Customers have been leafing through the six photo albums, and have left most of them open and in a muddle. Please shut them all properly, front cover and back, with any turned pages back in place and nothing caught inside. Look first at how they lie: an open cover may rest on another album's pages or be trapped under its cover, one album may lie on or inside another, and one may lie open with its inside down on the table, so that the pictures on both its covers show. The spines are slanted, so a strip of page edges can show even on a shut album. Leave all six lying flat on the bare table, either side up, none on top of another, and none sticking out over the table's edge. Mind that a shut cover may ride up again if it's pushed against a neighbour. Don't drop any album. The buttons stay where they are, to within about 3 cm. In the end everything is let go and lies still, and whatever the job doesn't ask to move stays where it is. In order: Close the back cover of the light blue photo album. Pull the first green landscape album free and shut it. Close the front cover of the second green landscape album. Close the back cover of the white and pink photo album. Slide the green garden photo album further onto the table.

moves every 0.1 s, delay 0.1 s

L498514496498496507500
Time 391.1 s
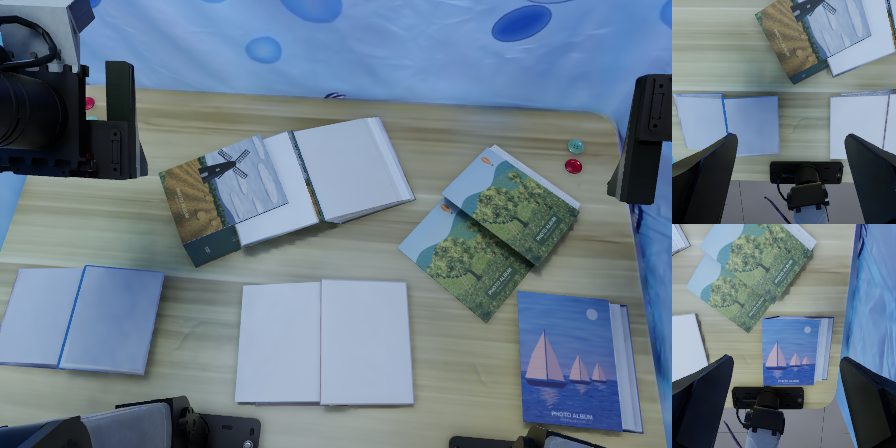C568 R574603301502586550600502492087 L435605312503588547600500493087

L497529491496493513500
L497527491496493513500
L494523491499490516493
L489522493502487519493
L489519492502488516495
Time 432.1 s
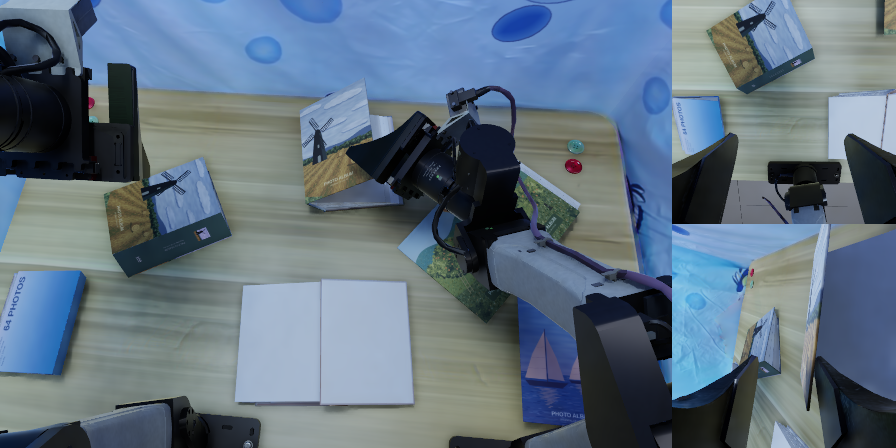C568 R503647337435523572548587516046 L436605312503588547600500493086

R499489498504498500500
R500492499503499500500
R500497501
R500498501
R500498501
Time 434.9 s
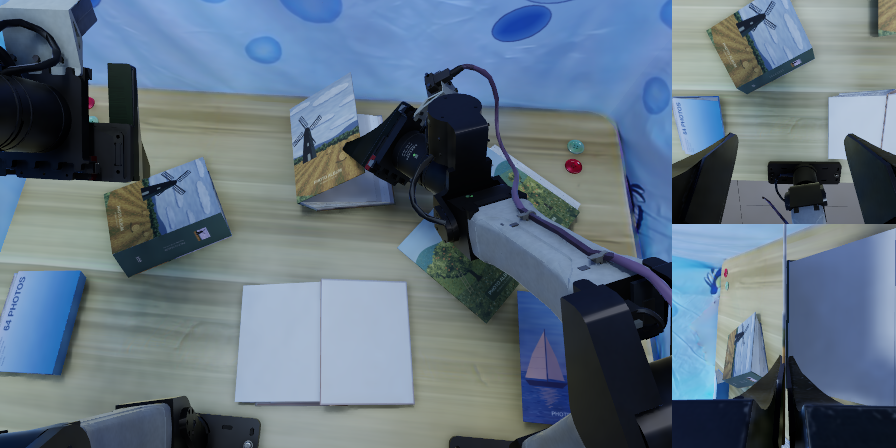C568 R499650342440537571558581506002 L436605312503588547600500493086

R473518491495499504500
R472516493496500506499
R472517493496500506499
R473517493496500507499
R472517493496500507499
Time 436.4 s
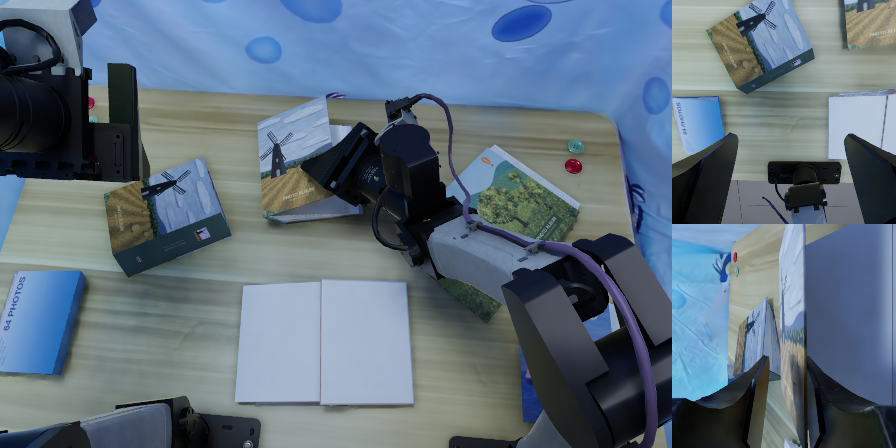C568 R485656337436534568550586504031 L436605312503588547600500493086

R511492496503499511512
R520485493503498508500
R530478492503499505500
R533470491504499504500
R521466493506498503500
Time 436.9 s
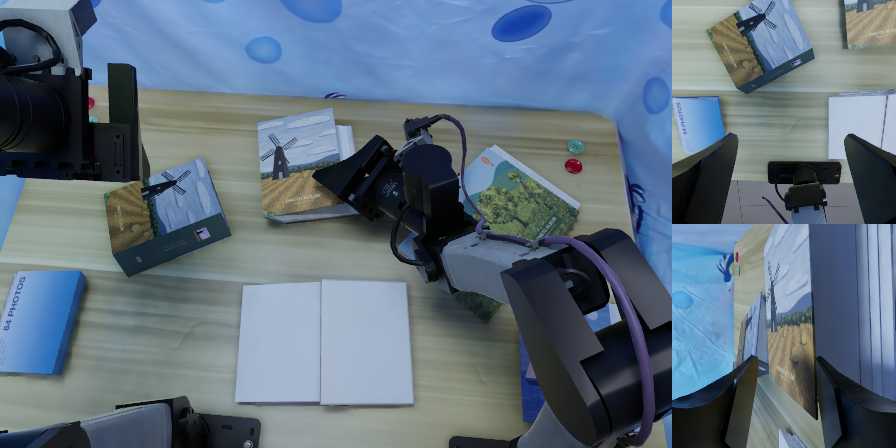C568 R491660334434531569543590500046 L436605312503588547600500493086

R518469492505497502500
R517478490503496501500
R520482488502496500500
R517486491502497500500
R518483487501497499500
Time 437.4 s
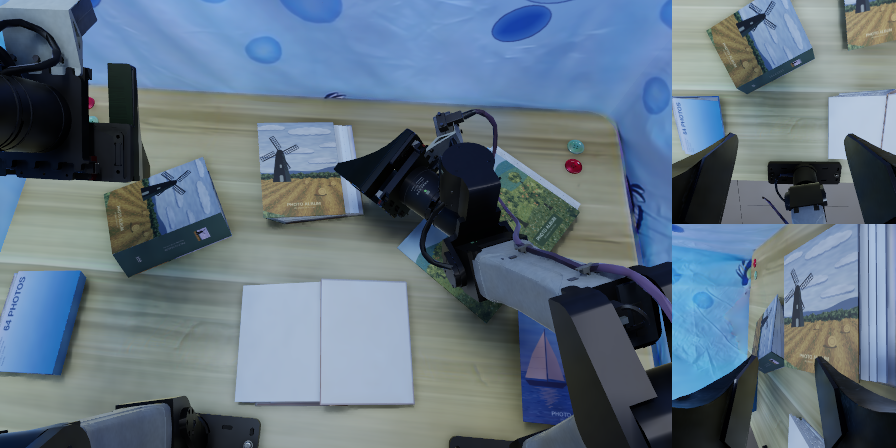C568 R499652333434525570539592504046 L436605312503588547600500493086

R520481482500497498500
R518482485500497498500
R511487490501497497500
R504498491499496497500
R502502492498497497500
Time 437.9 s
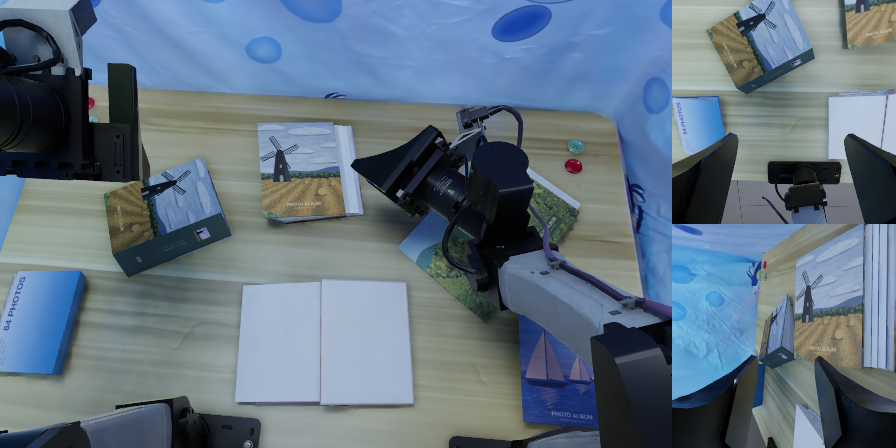C568 R504646330433523571538592506046 L436605312503588547600500493086

R503501493499497497500
R503500494499498497500
R503499495
R503497497
R502499498
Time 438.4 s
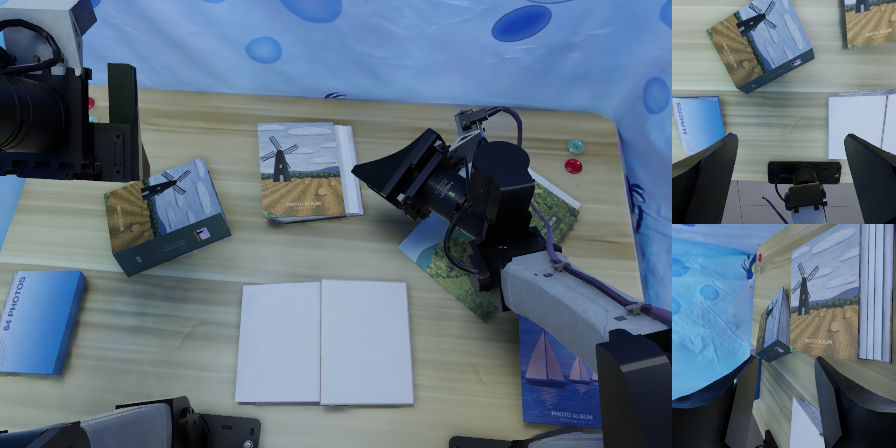C568 R504646329432525569540591506046 L436605312503588547600500493086

hold
hold
hold
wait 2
R504502487497496500500
R509506473494491499500
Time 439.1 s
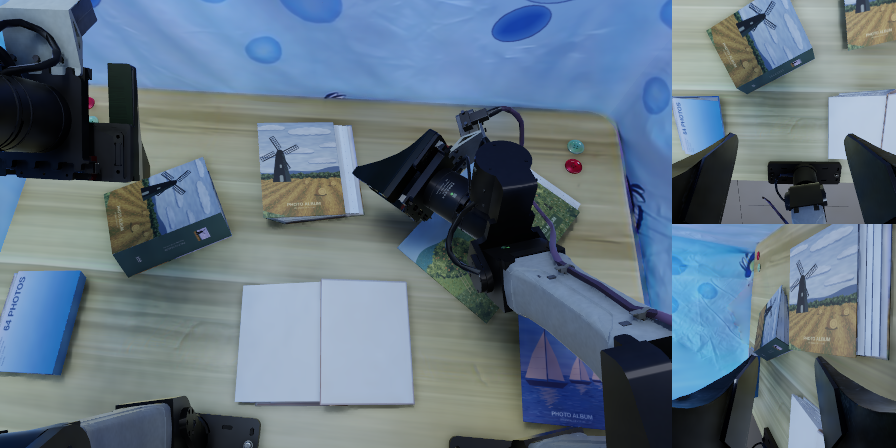C568 R505646328432526568541591506046 L436605312503588547600500493086

R511508467493489499500
R510511460491486499500
R509515455489484498500
R508516456489485498500
R509516454489484498500
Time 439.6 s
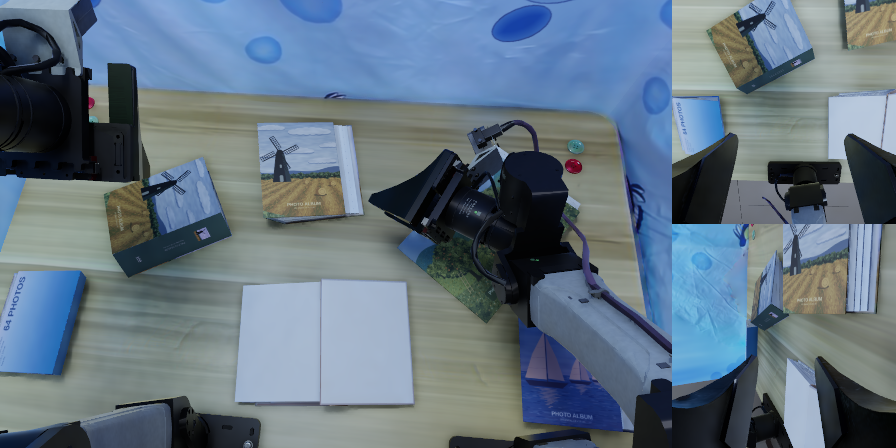C568 R510648317425532558541591504046 L436605312503588547600500493086

R509517451488483498500
R508517454488484499500
R508516451487483499500
R509517447486482499500
R509514451487484499500
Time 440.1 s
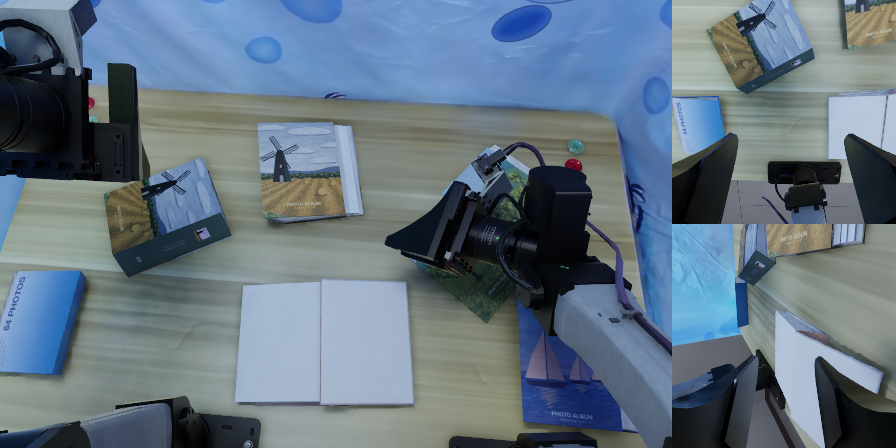C568 R515652302418539541544590501046 L436605312503588547600500493086

R509511450488483500500
R508506453489483500500
R508503456490484501500
R505501467492488502500
R503502469490489502500
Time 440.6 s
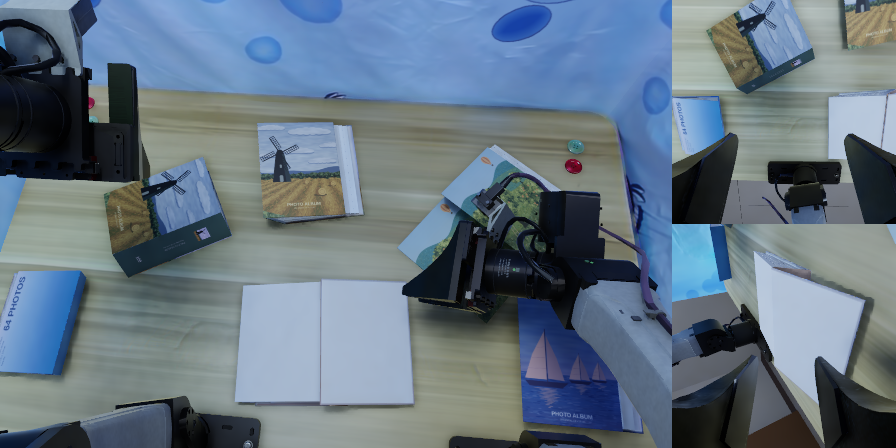C568 R520656288414546524547588501046 L436605312503588547600500493086

R503502473490491503500
R503501476490492503500
R502499478491493503500
R501498481491493503500
R501497483491494503500
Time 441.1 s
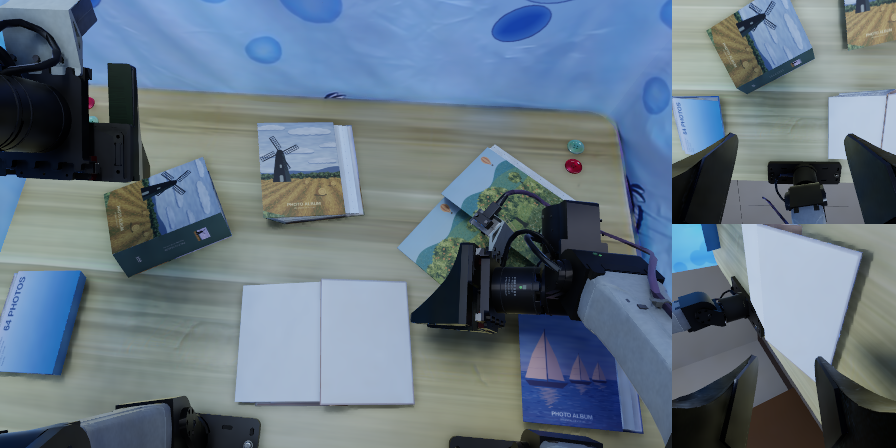C568 R523659280413548513548587501046 L436605312503588547600500493086

R501497485491496503500
R501497485491496503500
R501498485491496502500
R500498487491497502500
R499497490491498502500
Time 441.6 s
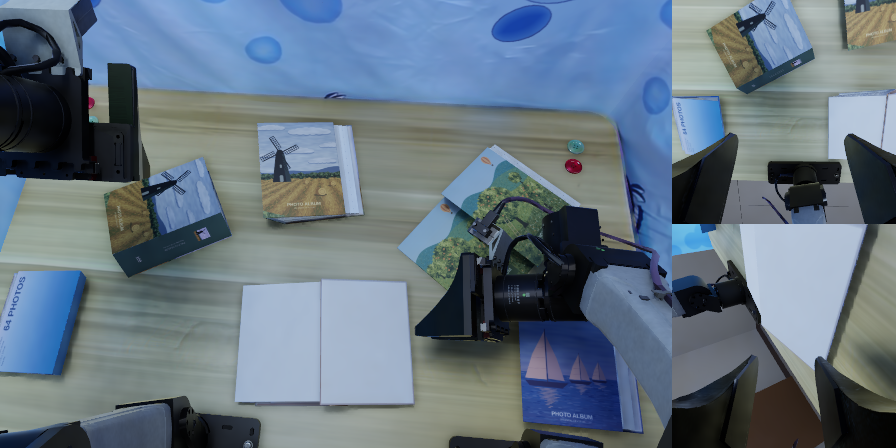C568 R524659276413548508548588502046 L436605312503588547600500493086

R499497493491499502500
R499497494491500502500
R499497495491500502500
R499496495492500502500
R499496495493500502500
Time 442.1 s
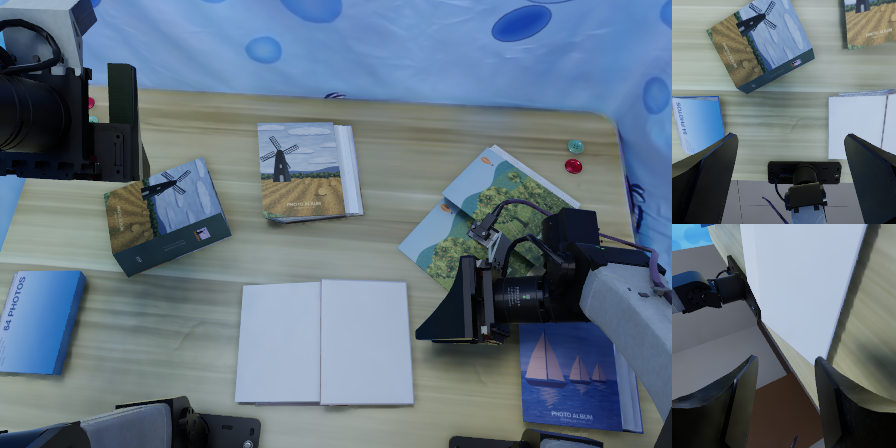C568 R524659275412548506548588501046 L436605312503588547600500493086

R499497496495500501500
R499497497496500501500
R499498498
hold
hold
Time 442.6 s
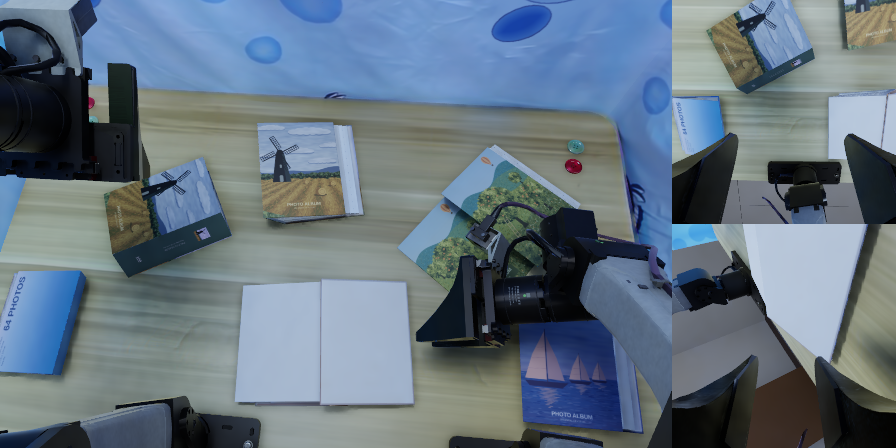C568 R524658274412547503547588496046 L436605312503588547600500493086

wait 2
R498512498501500501500
R497524495502501501500
R495534493503502501500
R495539493505502500500
R495533501506502500500
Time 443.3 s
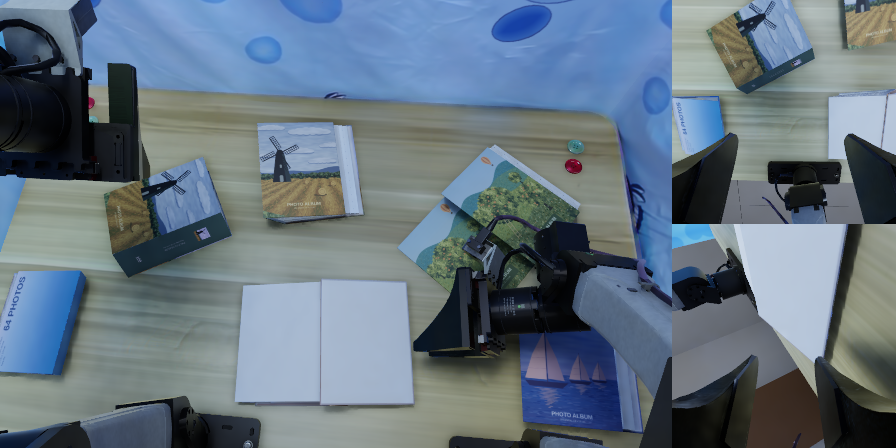C568 R523664270412546503546588494046 L436605312503588547600500493086

R495527506506501500500
R489518507506501500500
R483511505505501500500
R479506503504501501500
R478502506505502501500
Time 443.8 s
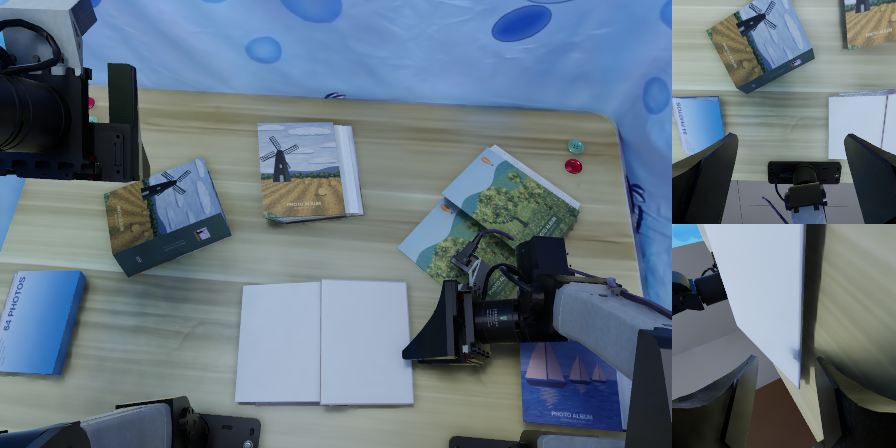C568 R519672269411546503546589495046 L436605312503588547600500493086

R484494509506503498500
R488485509506503497500
R493472510505504495500
R495463509504503493500
R492457507502503491500
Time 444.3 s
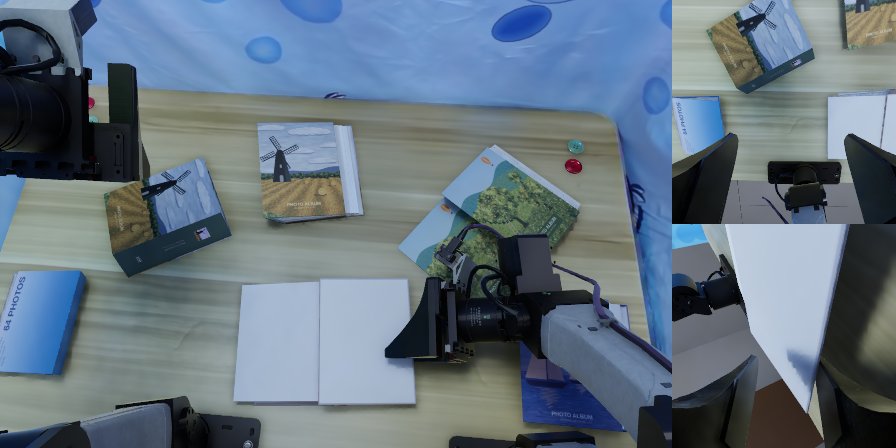C568 R514666270412547505547588499046 L436605312503588547600500493086

R489456504500503490500
R483461500498504490500
R479465500497505490500
R474469501498506489500
R470470505499507489500
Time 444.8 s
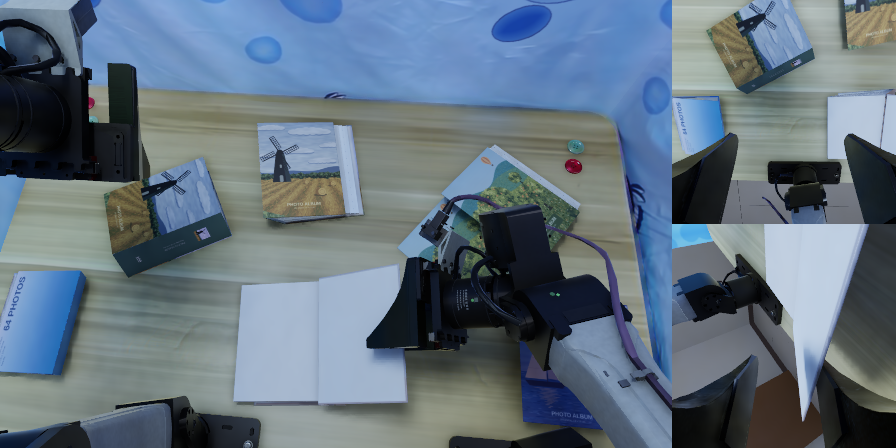C568 R507650271416555504555584503046 L436605312503588547600500493086

R467475508501508488500
R465479510503509487500
R467489512504511483500
R469497514505512478500
R472504516506513474500
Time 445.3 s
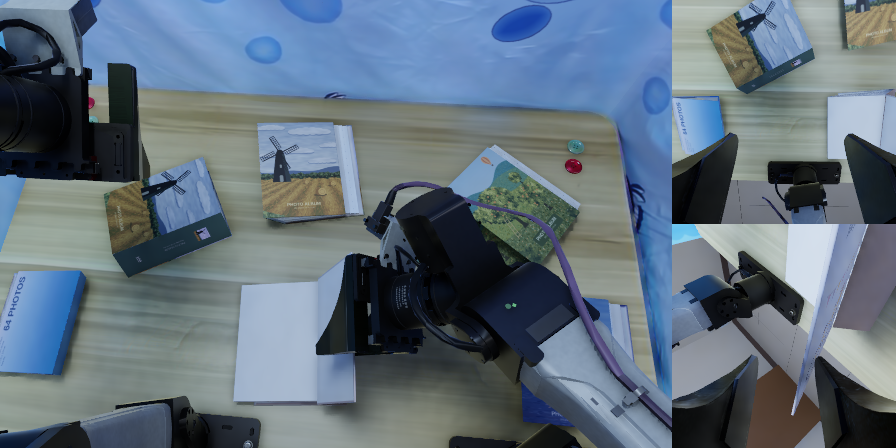C568 R493641268426568502568574504046 L436605312503588547600500493086

R473507517508513473500
R476511518509513472500
R478513517510512472500
R481516517511512472500
R483518515511511472500
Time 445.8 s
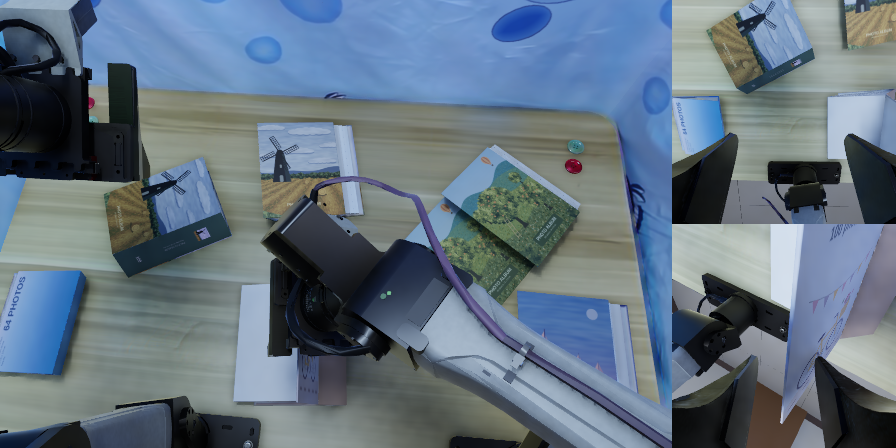C568 R480643268453588506588547504046 L436605312503588547600500493086

R486519514511511473500
R488520514511510473500
R492507512511509478500
R495495511510508483500
R497478509509507489500
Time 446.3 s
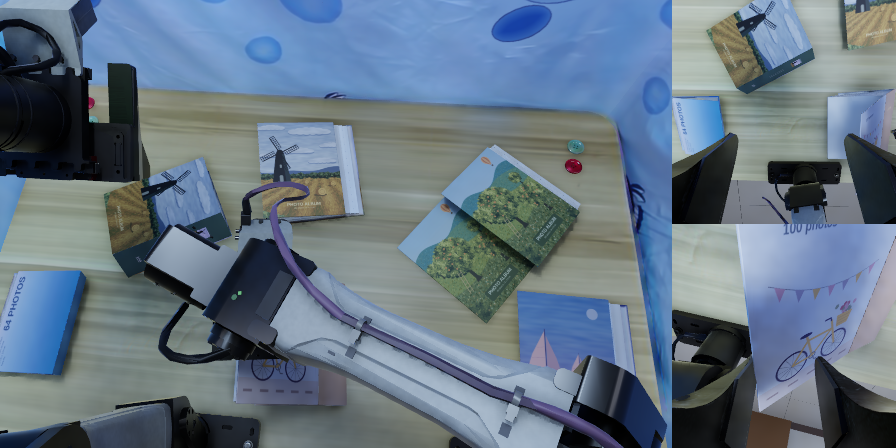C568 R470649269481597513598519503046 L436605312503588547600500493086

R495468506508506493500
R496465503507505495500
R498465501506504495500
R503480502505504494500
R506493504504504494500
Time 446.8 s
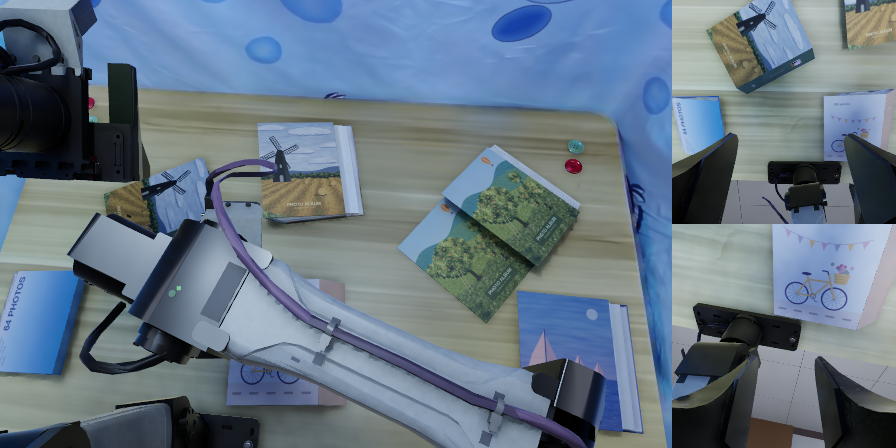C568 R465635269483597517599517502046 L436605312503588547600500493086

R508504505504504494500
R504506507505504496500
R500504509506504498500
R499504509506503498500
R499503508505503498500
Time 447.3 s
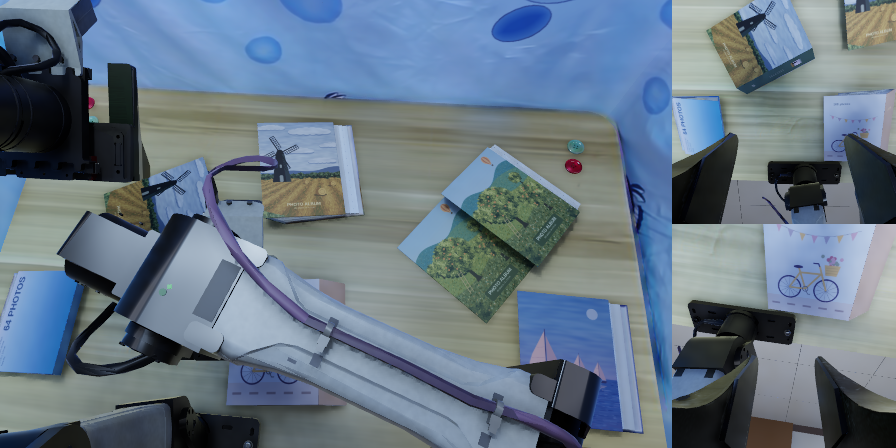C568 R467633269488598517599513500046 L436605312503588547600500493086

R498503506504502499500
R498501504
R498499502
R498499501
R498499501
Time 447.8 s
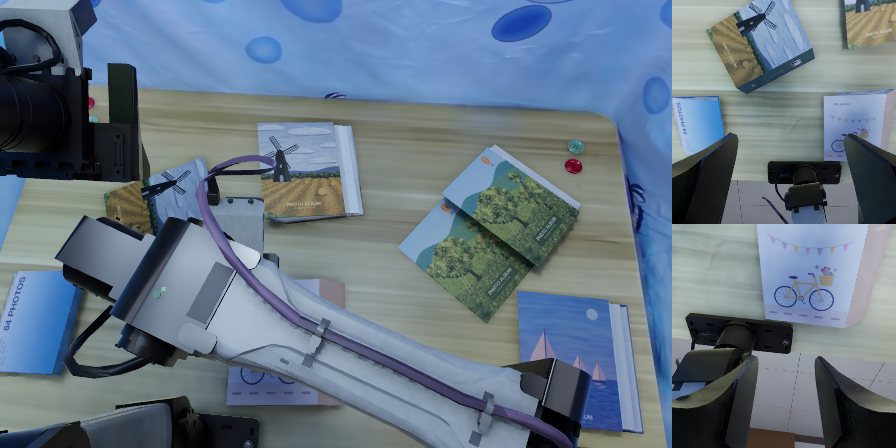C568 R468635270491597521599510498046 L436605312503588547600500493086

R498499500
R497499500
R498499500
R498499500
hold
R513502505503503502500
R527505511505506503500
R539504516508509504500
R528492518509508507500
R526490522511509509500
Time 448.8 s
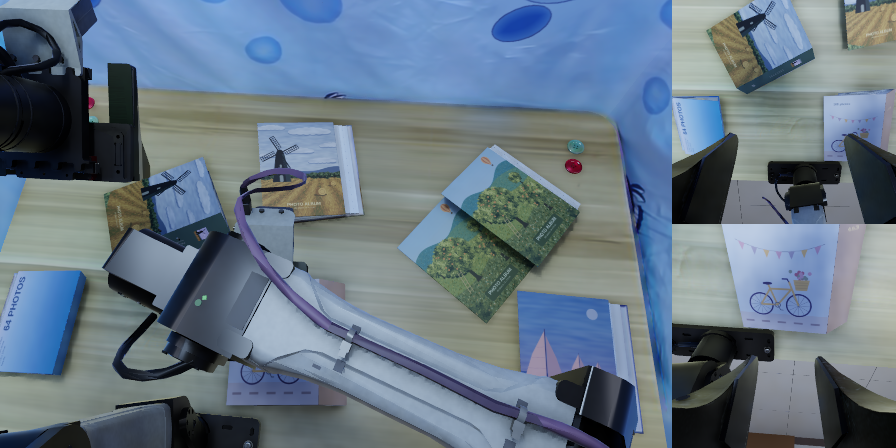C568 R476639270494597522600507495046 L436605312503588547600500493086

R527495523511509508500
R537502523511511506500
R529498521510509506500
R527496521511509507500
R528497522512509507500
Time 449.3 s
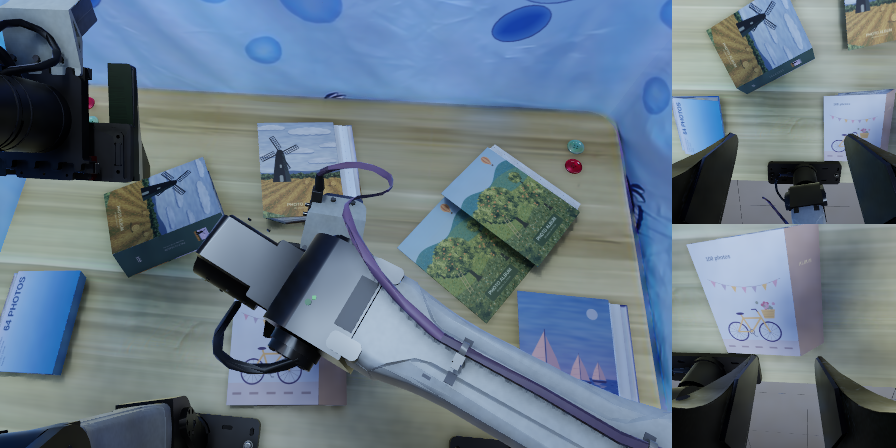C568 R489641276492594533598514485046 L436605312503588547600500493086

R537501524512511506500
R529497521510508505500
R528497521511507505500
R529499522512507505500
R539502523512508505500
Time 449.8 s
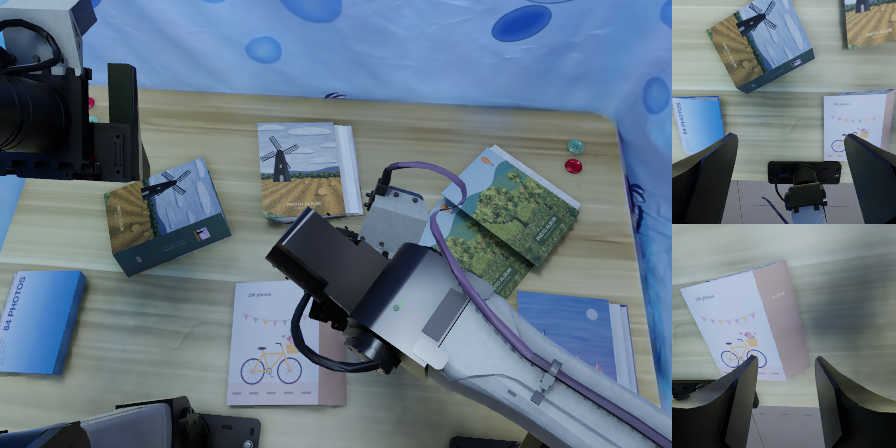C568 R501643282492590542594520474046 L436605312503588547600500493086

R530498520511506504500
R528496521512505504500
R529498522512505504500
R538502523512507504500
R529498519511506503500
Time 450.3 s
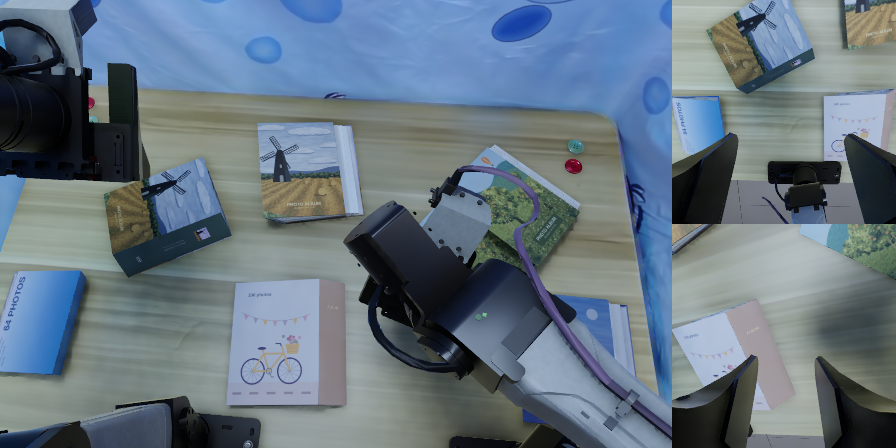C568 R516646288495586551590527465046 L436605312503588547600500493086

R526497519512504504500
R528498521512504504500
R538501523513507504500
R526498519511504504500
R522497519512502504500
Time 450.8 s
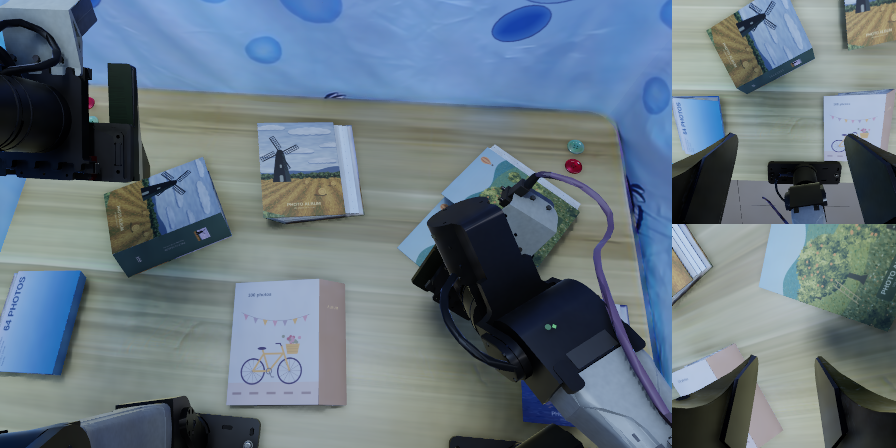C568 R531649293501580559583532455046 L436605312503588547600500493086

R524497521512502505500
R533499523513504505500
R523496519512502504500
R520495520513500504500
R523494522514500504500
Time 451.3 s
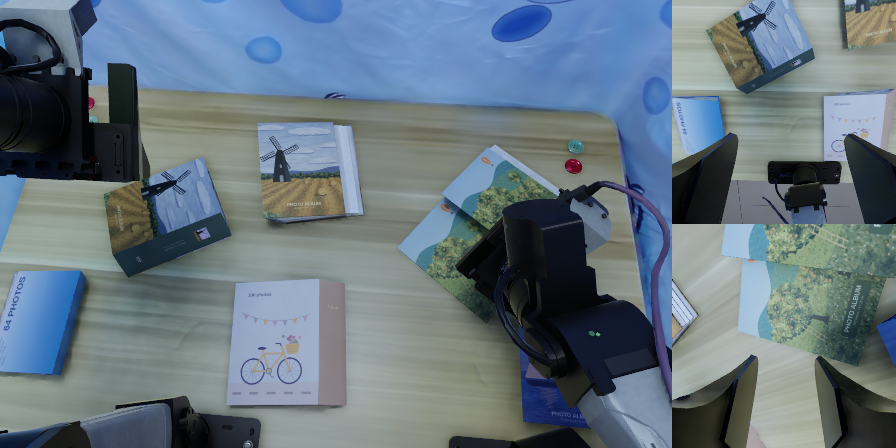C568 R544653298506576565577538449046 L436605312503588547600500493086

R533496525515504505500
R524493522514501503500
R521492523515500503500
R524492525516500503500
R534495527516503503500
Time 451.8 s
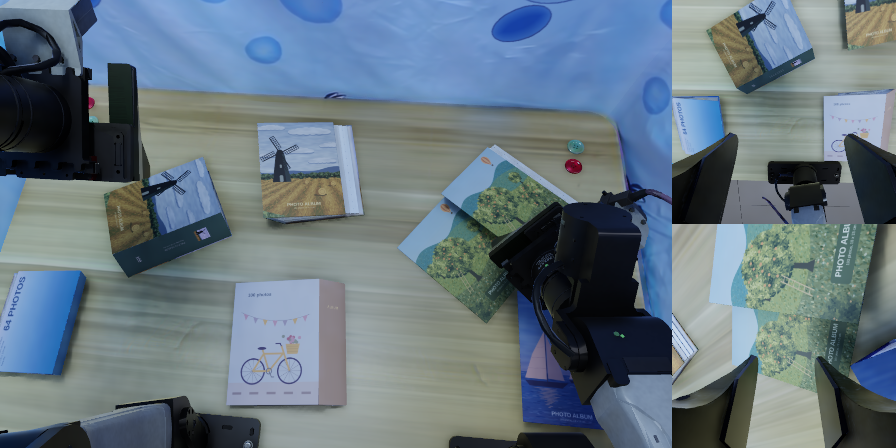C568 R556656303509570571570546445046 L436605312503588547600500493086

R525494523514501502500
R523493525514500501500
R526492526515501501500
R534495526516503501500
R528494522514502500500
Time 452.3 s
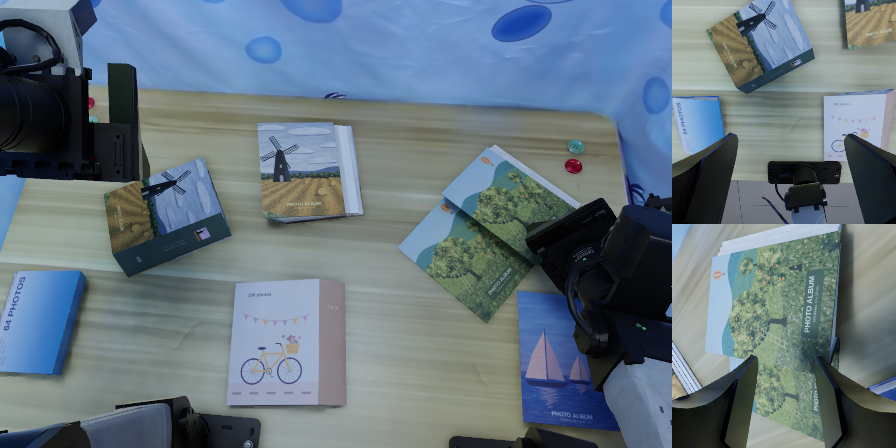C568 R570659309515564575561554442046 L436605312503588547600500493086

R522491522514500500500
R519488522514499499500
R519489520513500499500
R518490517512500498500
R514490515511499498500
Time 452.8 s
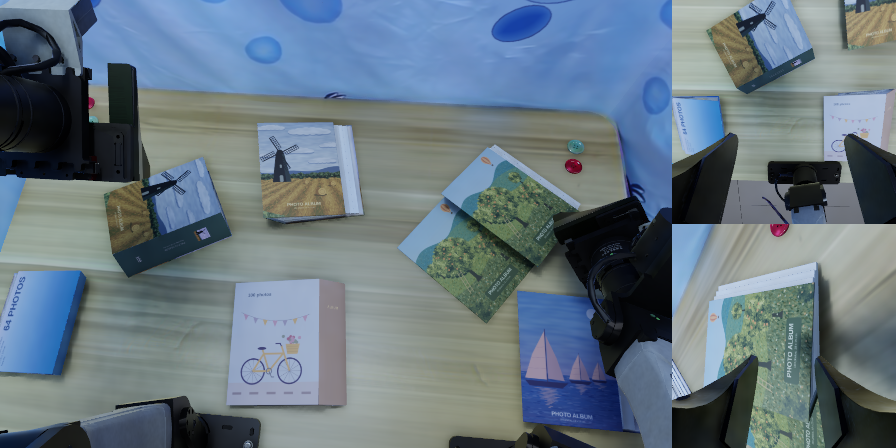C568 R579661313519558579555560442046 L436605312503588547600500493086

R511490514510499499500
R510491512509499499500
R509491511509499499500
R510491511508499499500
R510492510508499499500
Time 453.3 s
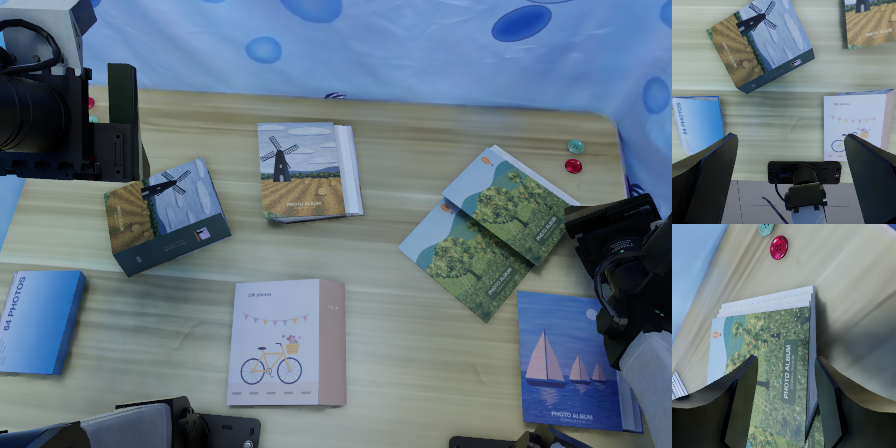C568 R583661316521555581554563443046 L436605312503588547600500493086

R507491509507499499500
R505489509507498499500
R503489508507498499500
R502489507507498499500
R502489507506498499500
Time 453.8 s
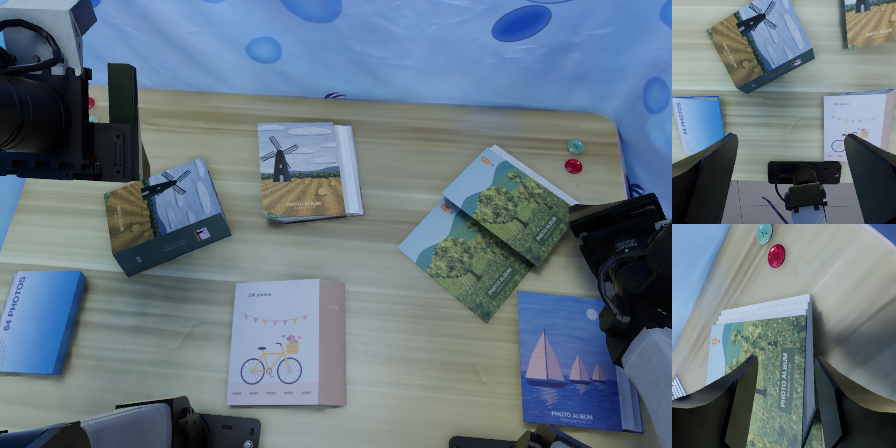C568 R585661317522554581553564444046 L436605312503588547600500493086

R502490506506498499500
R502492505505499499500
R501494504504499499500
R500497502
hold
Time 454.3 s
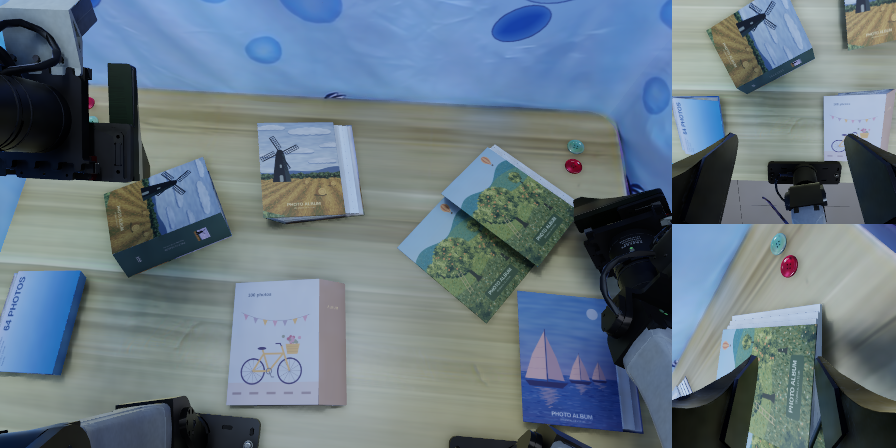C568 R586659318521549585554566448046 L436605312503588547600500493086

R500502499
R500502499
R500502499
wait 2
R499511501
R499521502
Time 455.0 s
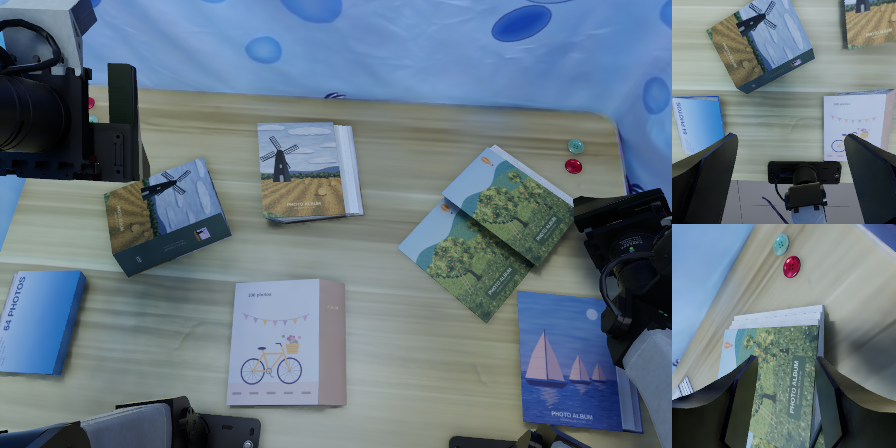C568 R586659319521548585555566449046 L436605312503588547600500493086

R498528503
R500526505
R497510512503500498500
R493498517505500497500
R490490520505500497500
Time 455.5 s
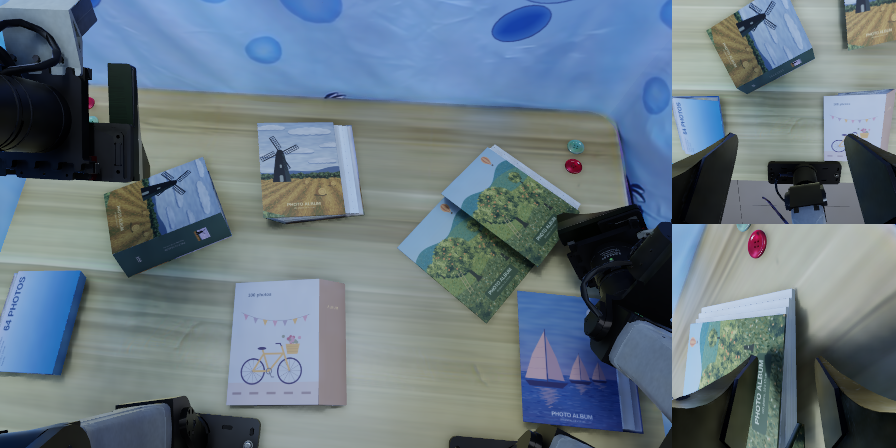C568 R584671318519553583553565446046 L436605312503588547600500493086

R491490520504502497500
R497488515502503498500
R501482512503503498500
R504477511503503499500
R503474510502502499500
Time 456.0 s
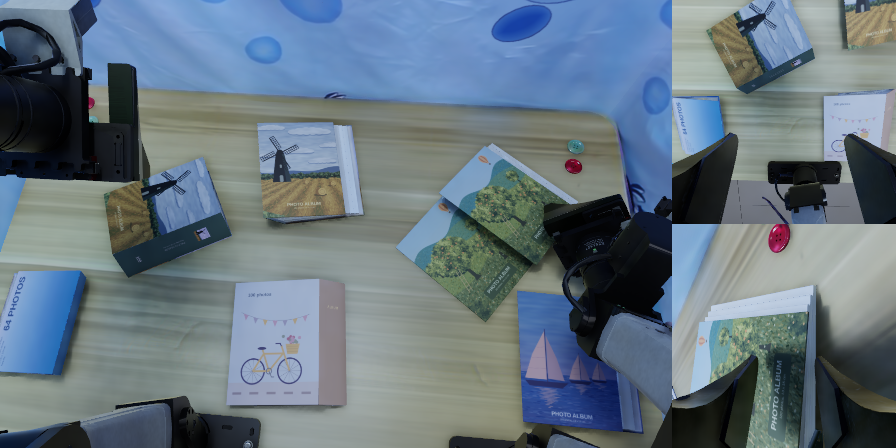C568 R580670321519551584555566448046 L436605312503588547600500493086

R502470509503499498500
R500469507503497497500
R497470504503489494500
R494471502503482491500
R491470501504476489500
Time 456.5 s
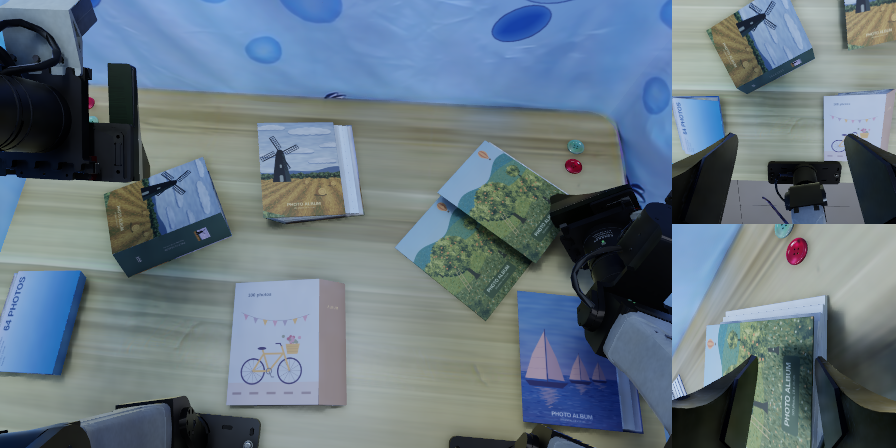C568 R580664323517549585557566451047 L436605312503588547600500493086

R489469500504473488500
R487469499505471488500
R486468499505470487500
R484469498505469487500
R483470497505469487500
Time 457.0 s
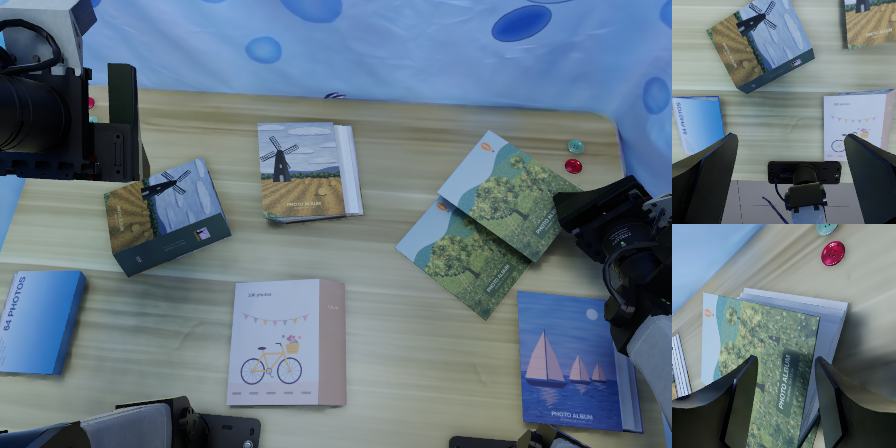C568 R579658322499545589575560471047 L436605312503588547600500493086

R482472494505469488500
R481474491505469488500
R481475489505469488500
R480476487506468488500
R481477486505469488500
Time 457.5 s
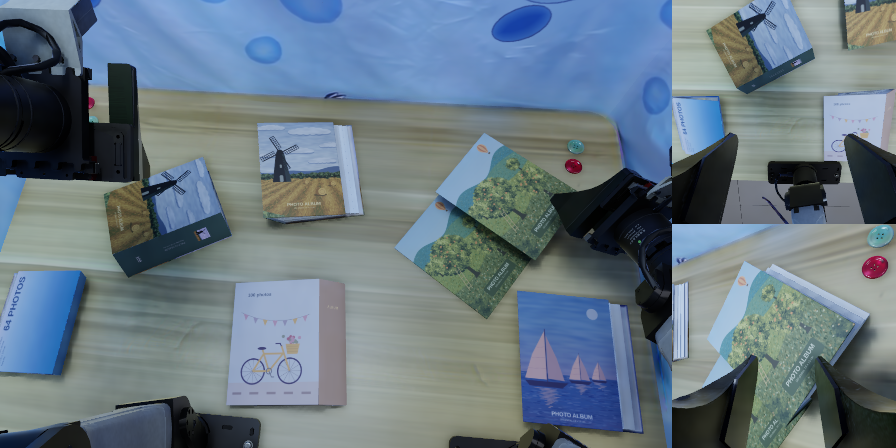C568 R576651320475542587587550500047 L436605312503588547600500493086

R481479484504469489500
R480481484504470489500
R480485482503470490500
R478490479501470491500
R477492477500470492500
